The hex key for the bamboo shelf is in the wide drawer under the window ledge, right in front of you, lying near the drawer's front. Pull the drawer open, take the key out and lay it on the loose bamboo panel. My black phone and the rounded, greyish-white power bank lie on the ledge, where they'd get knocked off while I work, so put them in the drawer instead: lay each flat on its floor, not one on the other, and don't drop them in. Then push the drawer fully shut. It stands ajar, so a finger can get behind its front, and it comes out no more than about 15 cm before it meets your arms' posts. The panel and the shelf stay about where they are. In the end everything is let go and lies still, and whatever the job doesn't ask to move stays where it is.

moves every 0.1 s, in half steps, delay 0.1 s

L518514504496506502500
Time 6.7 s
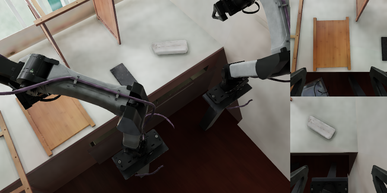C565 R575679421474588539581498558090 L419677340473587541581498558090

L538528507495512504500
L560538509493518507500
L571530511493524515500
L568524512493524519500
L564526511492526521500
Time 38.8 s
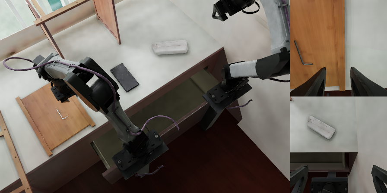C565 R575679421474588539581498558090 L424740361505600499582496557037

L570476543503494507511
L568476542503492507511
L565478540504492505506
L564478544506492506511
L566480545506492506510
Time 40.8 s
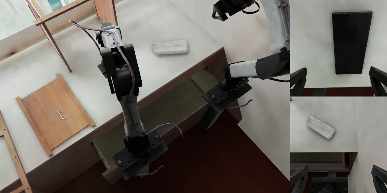C565 R575679421474588539581498558090 L470739391503600498583499556089

L517492515
L517492515
L516492512
L509492508
L504492505
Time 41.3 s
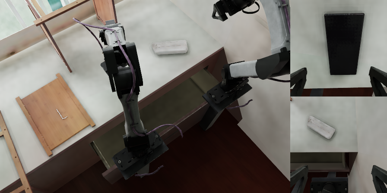C565 R575679421474588539581498558090 L472739393503600498583499556089

L502492504
L502492504
L502492504
L502492504
L502494504
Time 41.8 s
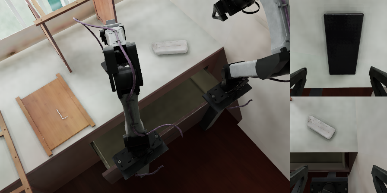C565 R575679421474588539581498558090 L473739393503600498582499557089

L502496501
hold
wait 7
L506526501
L512556503
L512556503
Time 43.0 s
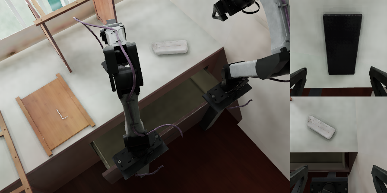C565 R575679421474588539581498558090 L473739394503600499582499557089

L510570504
L505578508
L502580504
L503574502
L501550506
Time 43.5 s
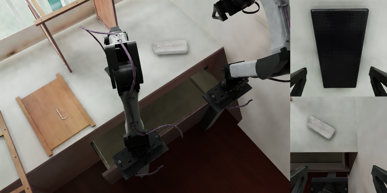C565 R575679421474588539581498558090 L475750393503600498582499557089

L499534506
L499524502
L499524497
L501524494497500498489
L503524492495500497489
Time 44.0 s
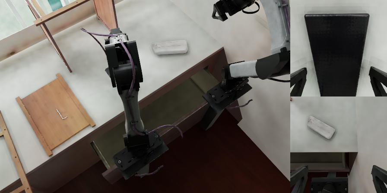C565 R575679421474588539581498558090 L475752395502600501582498557087

L501520491495500497493
L499512494
L499504497
hold
L500500500500502500484
